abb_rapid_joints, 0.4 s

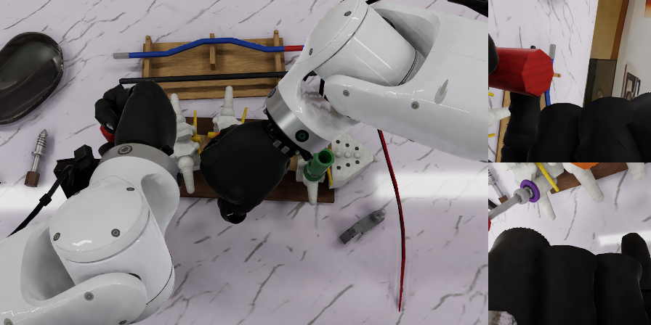R joints -24 -58 0 -90 -112 -47 -44, 346 13 123, 12 -2 -99, 41 -91 7, 42, tips -25 -113 211, -14 -165 206, -24 -125 103, -9 -127 94, 10 -120 89. L joints 77 -53 -37 -127 116 -16 -71, 390 170 174, 15 61 -78, 95 -29 -5, 20, tips -3 144 194, 3 163 185, -15 136 94, 0 135 82, 16 127 79. Camera 151 -2 700, 35 2 -93, 0 -100 -2
T_ROB_R: MoveAbsJ [-24.5,-57.8,0.0,-89.6,-112.0,-47.0,-44.4], vmax, fine, tool0;
T_ROB_R: g_MoveTo 42.2;
T_ROB_R: Set_thumb [-25.5,-113.1,211.1];
T_ROB_R: Set_index [-13.9,-165.2,205.6];
T_ROB_R: Set_middle [-24.2,-124.9,103.2];
T_ROB_R: Set_ring [-8.6,-126.9,94.0];
T_ROB_R: Set_little [9.8,-120.1,89.2];
T_ROB_L: MoveAbsJ [76.6,-53.1,-36.8,-127.1,115.6,-16.2,-71.1], vmax, fine, tool0;
T_ROB_L: g_MoveTo 20.2;
T_ROB_L: Set_thumb [-3.1,143.9,194.4];
T_ROB_L: Set_index [3.0,162.5,185.1];
T_ROB_L: Set_middle [-14.9,135.8,93.9];
T_ROB_L: Set_ring [0.3,135.5,82.4];
T_ROB_L: Set_little [15.9,126.5,79.4];

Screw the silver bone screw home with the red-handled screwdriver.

T_ROB_R: g_MoveTo 44.8;
T_ROB_R: Set_thumb [-25.2,-113.3,211.1];
T_ROB_R: Set_index [-13.8,-165.1,205.5];
T_ROB_L: MoveAbsJ [78.1,-34.2,-38.5,-133.0,112.2,-17.2,-45.5], vmax, fine, tool0;
T_ROB_L: g_MoveTo 2.0;
T_ROB_L: Set_index [2.8,162.8,185.3];
